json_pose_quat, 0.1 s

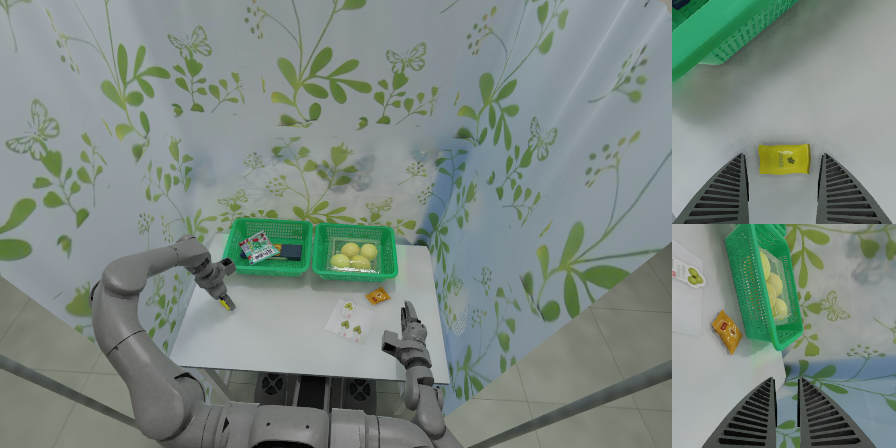R 440 -305 194, 93 -2 -37, 36 -18 91, 25. L 506 370 25, 7 -5 -100, -62 -79 0, 82. Camera -103 -61 1245, 65 1 -76, 6 -100 3
{"right": {"position": [0.440, -0.305, 0.194], "rotation": [0.366, 0.641, 0.524, 0.425], "gripper": 0.025}, "left": {"position": [0.506, 0.370, 0.025], "rotation": [0.015, 0.944, -0.326, 0.040], "gripper": 0.082}}

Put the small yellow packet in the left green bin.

{"right": {"rotation": [0.366, 0.641, 0.525, 0.424], "gripper": 0.026}, "left": {"position": [0.507, 0.369, 0.022], "rotation": [0.015, 0.944, -0.326, 0.041]}}
